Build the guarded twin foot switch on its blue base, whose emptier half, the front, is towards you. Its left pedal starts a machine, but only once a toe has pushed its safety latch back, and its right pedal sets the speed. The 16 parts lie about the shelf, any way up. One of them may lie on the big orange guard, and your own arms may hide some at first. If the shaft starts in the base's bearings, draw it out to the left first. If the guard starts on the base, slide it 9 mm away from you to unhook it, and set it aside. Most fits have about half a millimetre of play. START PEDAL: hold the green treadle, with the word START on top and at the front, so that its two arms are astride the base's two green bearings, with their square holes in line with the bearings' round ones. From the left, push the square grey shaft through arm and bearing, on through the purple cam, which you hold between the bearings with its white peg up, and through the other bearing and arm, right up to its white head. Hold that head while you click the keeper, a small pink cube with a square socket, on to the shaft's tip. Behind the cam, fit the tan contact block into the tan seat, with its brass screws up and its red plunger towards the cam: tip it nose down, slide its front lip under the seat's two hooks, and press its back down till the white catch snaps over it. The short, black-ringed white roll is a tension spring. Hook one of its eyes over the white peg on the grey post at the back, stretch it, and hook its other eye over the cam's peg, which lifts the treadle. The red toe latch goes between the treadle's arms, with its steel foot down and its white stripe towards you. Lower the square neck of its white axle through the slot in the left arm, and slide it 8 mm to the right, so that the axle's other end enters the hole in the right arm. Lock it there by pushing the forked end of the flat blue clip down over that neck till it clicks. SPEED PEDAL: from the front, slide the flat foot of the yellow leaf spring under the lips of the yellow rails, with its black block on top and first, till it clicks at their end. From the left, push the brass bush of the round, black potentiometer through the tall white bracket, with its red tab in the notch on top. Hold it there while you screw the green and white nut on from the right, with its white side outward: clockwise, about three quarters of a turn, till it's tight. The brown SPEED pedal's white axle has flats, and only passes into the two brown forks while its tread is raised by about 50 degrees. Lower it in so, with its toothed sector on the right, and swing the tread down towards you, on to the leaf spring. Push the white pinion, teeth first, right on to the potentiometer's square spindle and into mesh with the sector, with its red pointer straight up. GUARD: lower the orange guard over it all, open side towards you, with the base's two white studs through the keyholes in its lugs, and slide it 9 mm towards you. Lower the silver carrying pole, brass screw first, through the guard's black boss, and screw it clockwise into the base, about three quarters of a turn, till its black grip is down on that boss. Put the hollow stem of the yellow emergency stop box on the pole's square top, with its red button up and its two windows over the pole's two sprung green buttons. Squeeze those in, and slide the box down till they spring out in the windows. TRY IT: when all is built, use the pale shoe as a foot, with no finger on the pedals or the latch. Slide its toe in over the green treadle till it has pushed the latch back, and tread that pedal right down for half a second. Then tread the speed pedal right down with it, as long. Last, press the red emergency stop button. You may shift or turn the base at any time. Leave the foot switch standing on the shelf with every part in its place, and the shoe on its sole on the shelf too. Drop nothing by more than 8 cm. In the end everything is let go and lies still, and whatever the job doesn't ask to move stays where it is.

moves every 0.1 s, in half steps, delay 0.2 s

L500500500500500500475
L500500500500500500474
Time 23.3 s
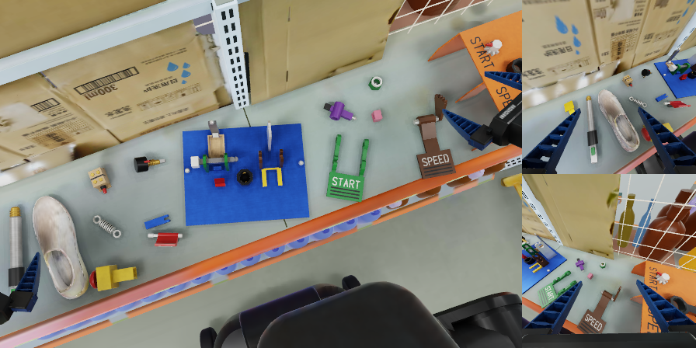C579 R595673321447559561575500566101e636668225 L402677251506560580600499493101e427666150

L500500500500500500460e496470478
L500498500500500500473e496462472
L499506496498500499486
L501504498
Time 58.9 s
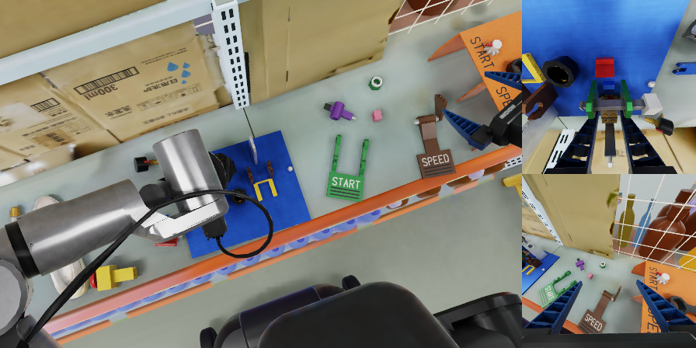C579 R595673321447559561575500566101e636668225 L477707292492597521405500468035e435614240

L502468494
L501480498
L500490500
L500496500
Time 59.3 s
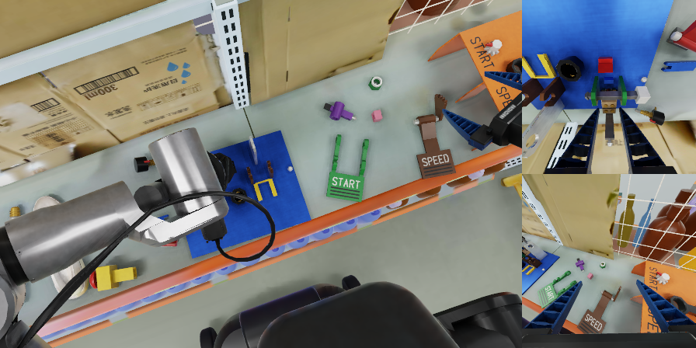C579 R595673321447559561575500566101e636668225 L477702291492597522405500468035e435611238

L499496502
L499496502
hold
hold
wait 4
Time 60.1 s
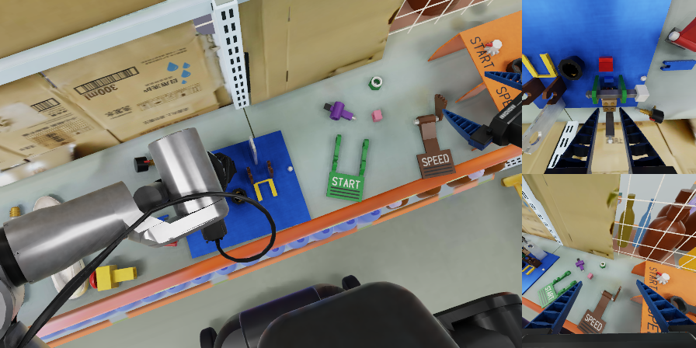C579 R595673321447559561575500566101e636668225 L477701291492597522405500468035e435610238

R494500500500498500500e499500502
R479500502503490499500e500500513
R455500505504480495500e500498525
R433500506507472492500e500496540
R415500505510464488500e497494549
R399500500511456487500e496490560
R389500494513448485500e495482570
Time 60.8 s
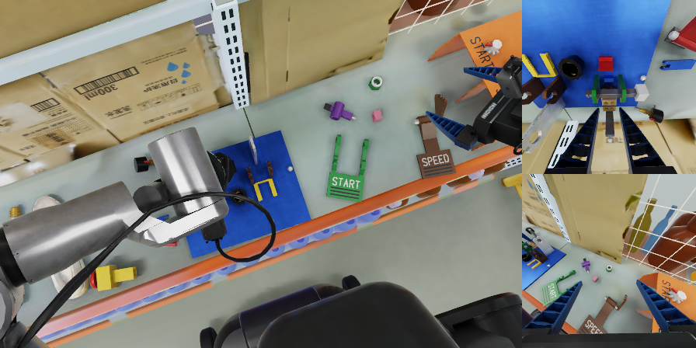C579 R585674321440559554564494577101e635667231 L477701291492597522405500468035e435610238

R387502487516444482500e492478573
R390504478517442478500e489472574
R394506471518438476500e489464576
R404512466519438474500e487456576
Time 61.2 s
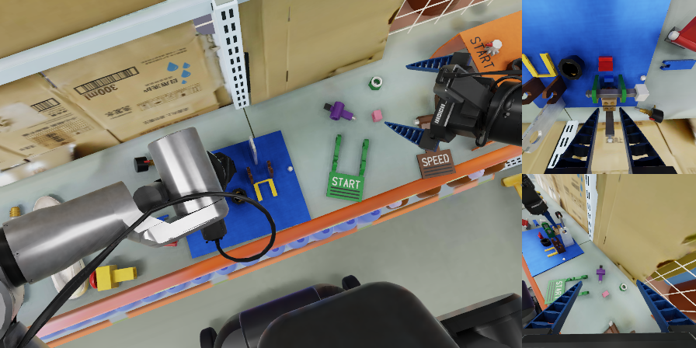C579 R563675319431563536530479593101e634663244 L477701291492597522405500468035e435610238

R420518462522438471500e485450569
R437522459522438469500e485444562
R457524463520442469500e486438557
R477526468520444469500e487434548
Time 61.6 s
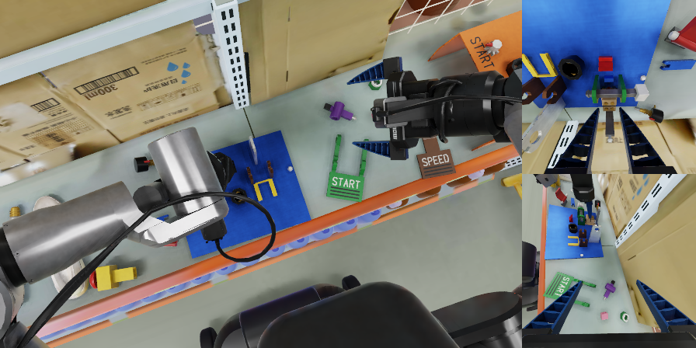C579 R545678311433573514481464592101e632654258 L477701291492597522405500468035e435610238

R494528473518448468500e488432538
R510528480516452469500e490430531
R527526487516458469500e493432521
R540524494513464471500e496436511
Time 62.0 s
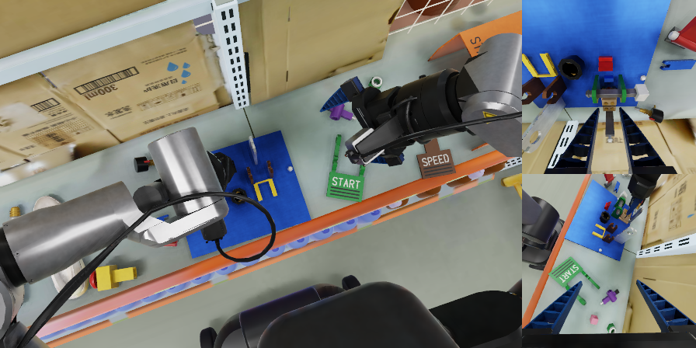C579 R541684304448585501439462570101e629642267 L477701291492597522405500468035e435610238

R547518496510466474500e498438506
R552514502510472476500e501442498
R555510505508478480500e502450494
R553506504505480483500e503456490
